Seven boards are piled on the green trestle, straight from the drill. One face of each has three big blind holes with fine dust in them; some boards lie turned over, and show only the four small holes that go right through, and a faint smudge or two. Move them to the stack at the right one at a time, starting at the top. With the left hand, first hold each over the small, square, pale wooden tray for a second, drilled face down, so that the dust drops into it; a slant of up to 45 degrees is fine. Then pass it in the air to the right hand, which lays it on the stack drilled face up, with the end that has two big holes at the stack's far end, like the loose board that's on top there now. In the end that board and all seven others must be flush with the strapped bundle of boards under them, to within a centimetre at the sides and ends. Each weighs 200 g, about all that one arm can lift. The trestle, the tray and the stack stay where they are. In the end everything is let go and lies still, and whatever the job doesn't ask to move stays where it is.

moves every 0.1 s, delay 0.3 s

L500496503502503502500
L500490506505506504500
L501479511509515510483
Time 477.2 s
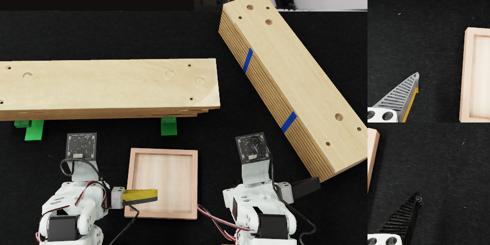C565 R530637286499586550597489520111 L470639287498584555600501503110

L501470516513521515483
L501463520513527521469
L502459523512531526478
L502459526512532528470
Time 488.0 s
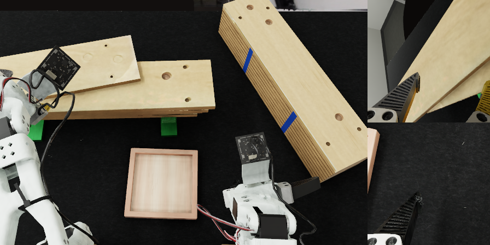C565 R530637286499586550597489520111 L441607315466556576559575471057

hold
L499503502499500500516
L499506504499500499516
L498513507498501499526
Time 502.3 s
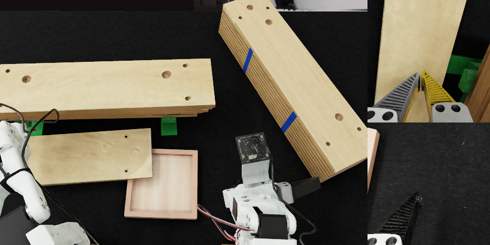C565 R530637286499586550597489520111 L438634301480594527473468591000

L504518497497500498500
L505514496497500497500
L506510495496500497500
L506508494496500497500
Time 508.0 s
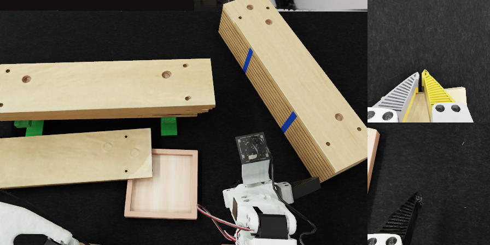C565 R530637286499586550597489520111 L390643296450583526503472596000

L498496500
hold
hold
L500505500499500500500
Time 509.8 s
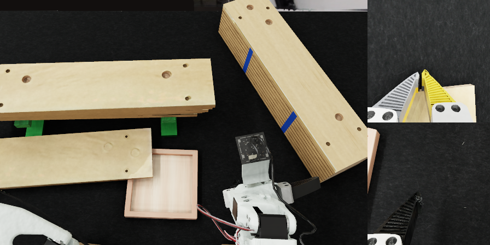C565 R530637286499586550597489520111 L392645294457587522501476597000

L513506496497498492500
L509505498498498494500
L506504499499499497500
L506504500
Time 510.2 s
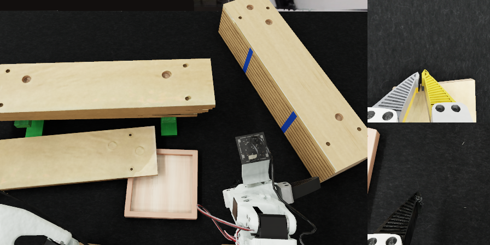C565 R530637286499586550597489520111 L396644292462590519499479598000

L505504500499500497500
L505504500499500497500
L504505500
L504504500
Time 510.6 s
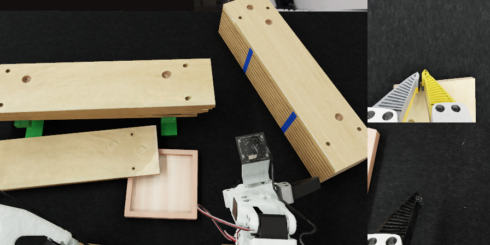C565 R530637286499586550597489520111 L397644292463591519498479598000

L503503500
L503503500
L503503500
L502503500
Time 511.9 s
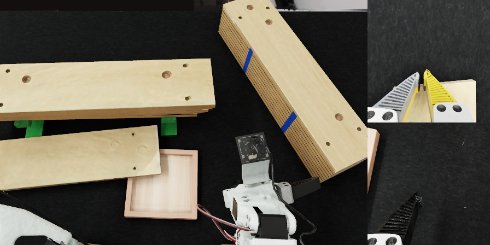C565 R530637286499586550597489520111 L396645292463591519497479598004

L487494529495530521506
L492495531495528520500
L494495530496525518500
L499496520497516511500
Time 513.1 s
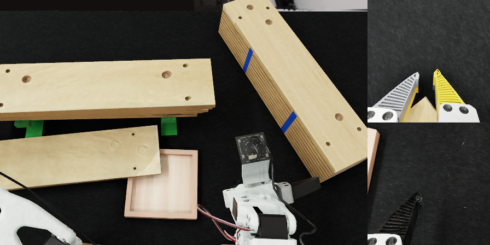C565 R530637286499586550597489520111 L395646308451580535557499582011

L507496498499502500500
L506496496499502500500
L506496495499501500500
L503496498
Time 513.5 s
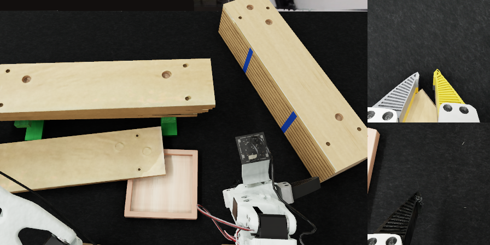C565 R530637286499586550597489520111 L399646306455583533558499582011

L499496500
L497496501
L497496501
L497496501
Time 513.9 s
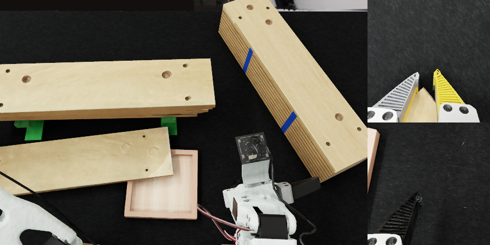C565 R530637286499586550597489520111 L402646305457585532558499582011

L496496501
L498497501
L498497501
L498497501
L498498501
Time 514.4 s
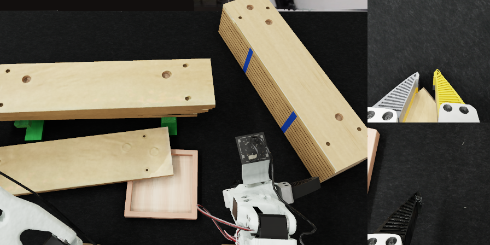C565 R530637286499586550597489520111 L402646304457585532558499581011

L498498501
L499498500
hold
L499499500
L499499500
L500499496499499499500
L502498491498499498500
L503500488497498497500
L505502487497497495500
L504501484497495495500
L504502483498494494500
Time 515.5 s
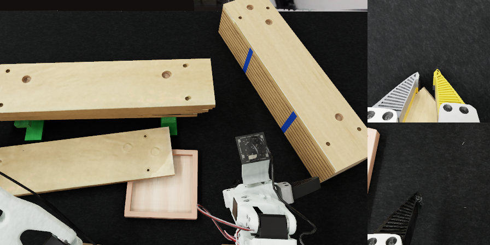C565 R530637286499586550597489520111 L403646304458585531559500581011

L503502483497494494500
L503502484497495494500
L504502484498494494500
L505502484498493494500
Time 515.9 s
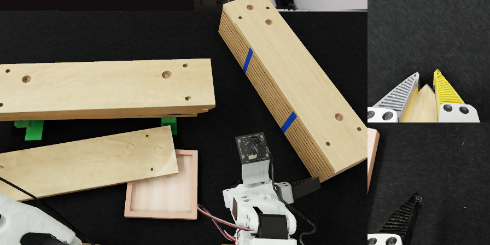C565 R530637286499586550597489520111 L404646299461588527556500583012

L504501486498494495500
L504502486498494495500
L503503490499496496500
L502502495499497498500
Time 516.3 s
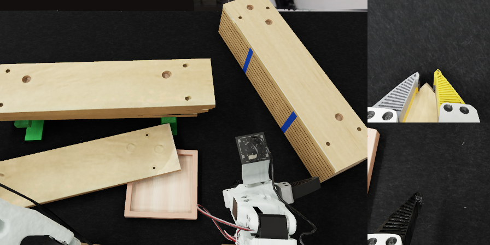C565 R530637286499586550597489520111 L405646294465591522552499586012

L501502497500497498500
L501502497500497498500
L501501497500498498500
L501501497
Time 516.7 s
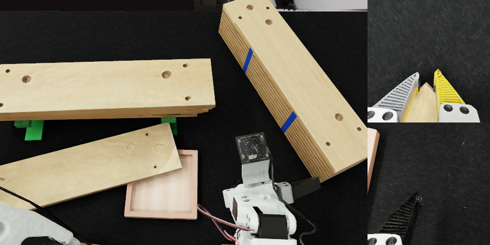C565 R530637286499586550597489520111 L405646292466592520550499587012

L500501497
hold
hold
hold
hold
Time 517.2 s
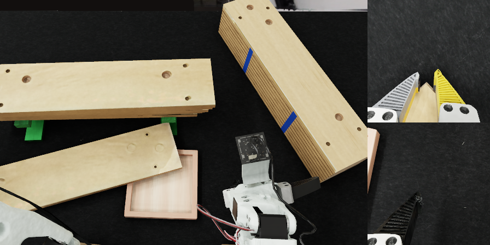C565 R530637286499586550597489520111 L406646291467592520549499587012

L496497502501499501500
L491494505501499502500
L491485505502498503505
L492478503503496503505
L510482502502492494517
L525486503500487488515
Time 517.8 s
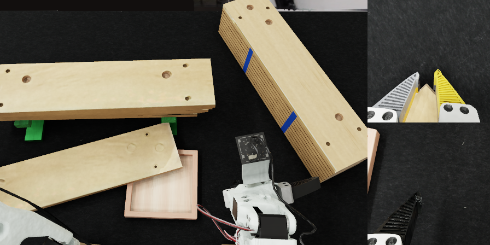C565 R530637286499586550597489520111 L405645291468593519547498588013

L539492499496484481529
L551496494492482477522
L552498486487481476532
L551501481483481477521
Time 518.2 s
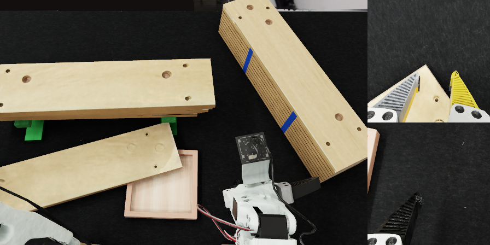C565 R530637286499586550597489520111 L412640290480597513529493596032

L551499481481482480536
L551496483478484484526
L548494491480488495534
L544492499482492506521
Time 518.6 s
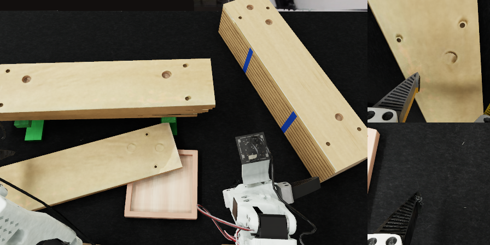C565 R530637286499586550597489520111 L434640282515598489497511599071

L532497506490497511512
L522504510499501513500
L510512509502502508500
L502519507502502502500
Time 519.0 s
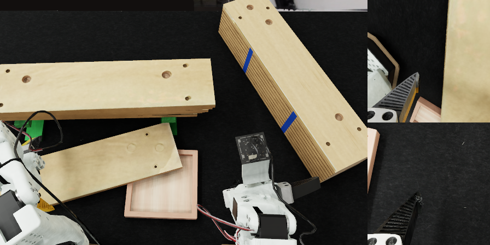C565 R530637286499586550597489520111 L454637278524590465478541589108

L499518507
L500515505
L499511507
L499509508
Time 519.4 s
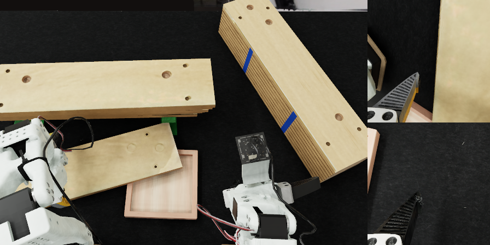C565 R530637286499586550597489520111 L457642281515593465474538589109

L499506507
L498503507503501501500
L499502506503501501500
L499501506503502501500
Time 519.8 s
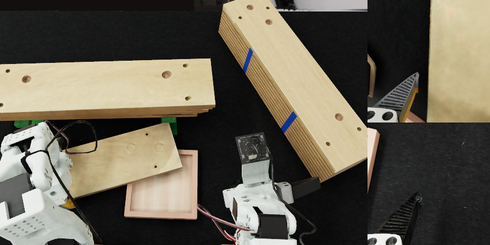C565 R530637286499586550597489520111 L457646280516591462474541588109

L499501505502501501500
L499501506503501501500
L499500506503501501500
L500500504
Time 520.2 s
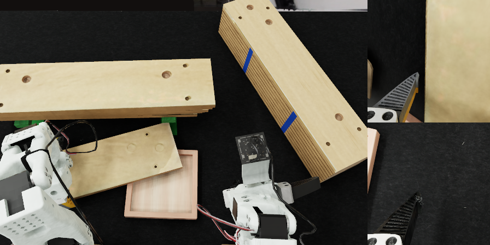C565 R530637286499586550597489520111 L457647281516591463474540588109

L500500502
hold
hold
hold
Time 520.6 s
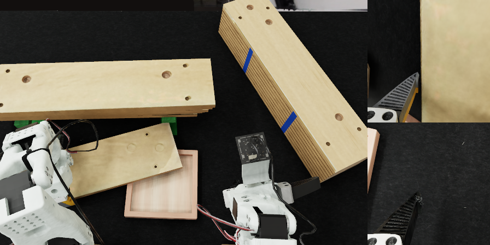C565 R530637286499586550597489520111 L457647282515592464474539589109

L499500501500500500495
L499500502500500500495
L500501501500500500491
L500500500500500500493
hold
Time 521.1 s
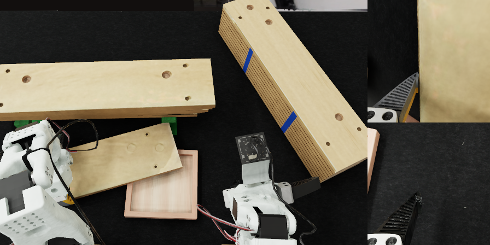C565 R530637286499586550597489520111 L457647282514593465474538589107

hold
hold
hold
hold
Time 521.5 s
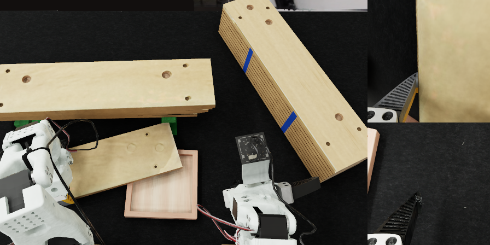C565 R530637286499586550597489520111 L457647283514592465474538589099

L500500500500500500494
L500500500500500500494
L500500500500500500495
hold
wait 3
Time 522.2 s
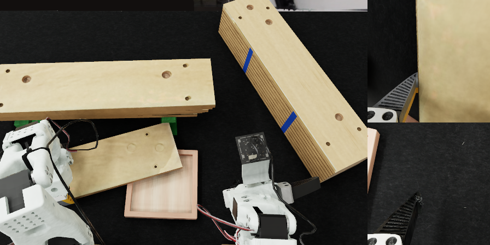C565 R530637286499586550597489520111 L457647283514592465474538589093

L500500500500500500493
L500500500500500500493
L500500500500500500493
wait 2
L500500500500500500479
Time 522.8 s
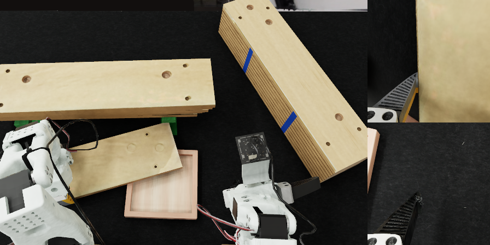C565 R530637286499586550597489520111 L457647283514593465474538589093

hold
hold
hold
hold
hold
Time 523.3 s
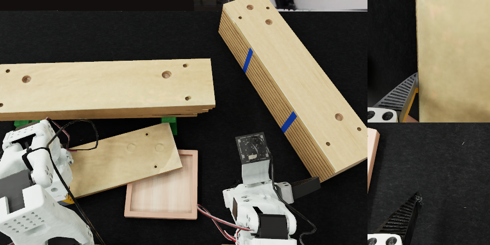C565 R530637286499586550597489520111 L457647283514592465474538589093

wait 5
L500499500
L500498500
L500496500
L500495500
L501495498
L500494498
L500494499
L500495500
L500496500
L500497499
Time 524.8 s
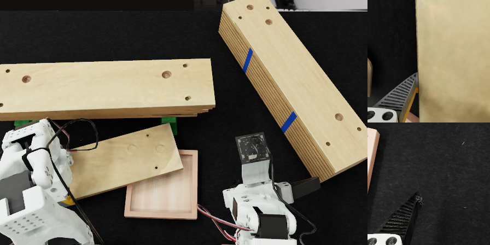C565 R530637286499586550597489520111 L457646282515592463475540588093

L500497499
L500498500
L500498500
hold
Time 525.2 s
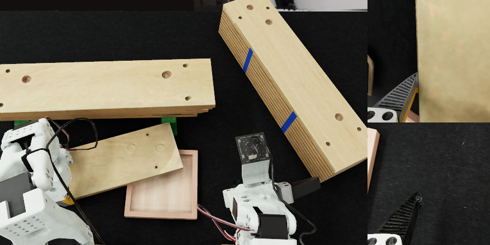C565 R530637286499586550597489520111 L457645282515592463475539588093

hold
hold
hold
L503498501500503500490
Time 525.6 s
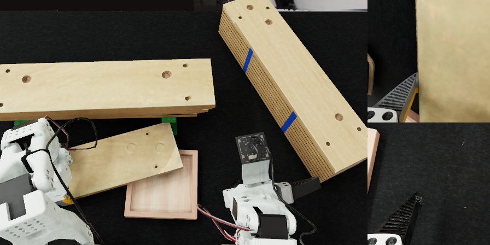C565 R530637286499586550597489520111 L457645282515592464475539589093

L506497501500507500490
L512495501501513500490
L517492499500517500490
L512486497502512500490
L504481494504506499490
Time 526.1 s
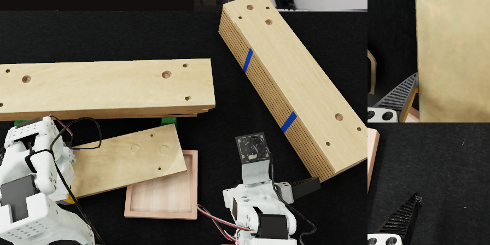C565 R530637286499586550597489520111 L459644282512592463480538590093

L498479493507503499490
L496480494509500500490
L494481496511498502490
L493481497513498502490
